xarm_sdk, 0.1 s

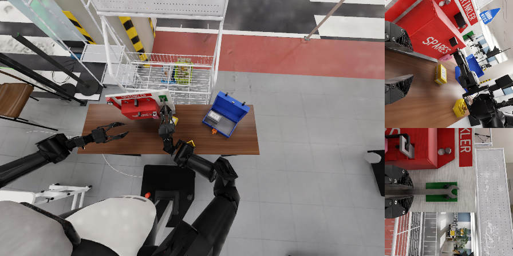R 546 -86 181, 99 16 -2, 16 -99 0, 12. L 416 149 149, 39 -88 -26, -87 -26 -41, 43. Camera 240 -253 854, 26 0 -97, 2 -100 0
right.set_servo_cartesian([545.7, -86.5, 180.6, -171.2, -88.7, 0.5])
right.set_gripper_position(105)
left.set_servo_cartesian([415.7, 149.5, 148.9, -122.1, -60.7, -127.6])
left.set_gripper_position(371)

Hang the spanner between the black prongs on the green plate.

right.set_servo_cartesian([546.0, -86.2, 177.8, -173.2, -88.6, 2.6])
right.set_gripper_position(0)
left.set_servo_cartesian([415.9, 149.6, 149.0, -122.1, -60.8, -127.6])
left.set_gripper_position(373)
